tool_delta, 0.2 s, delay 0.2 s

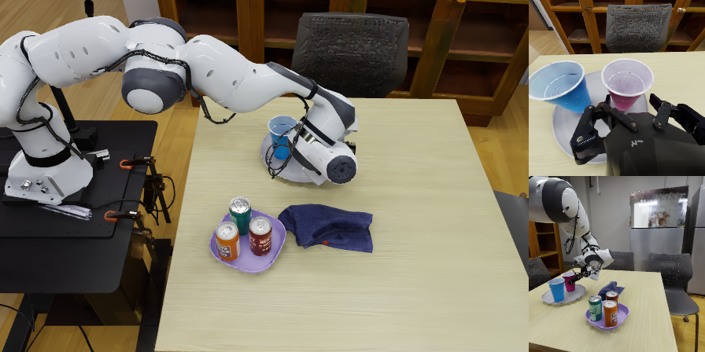R 187 932 948, 4 56 83, 100 0 -5, 88. Camera 1003, 0 75 66, 100 0 0

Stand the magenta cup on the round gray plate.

R557494395503501500499
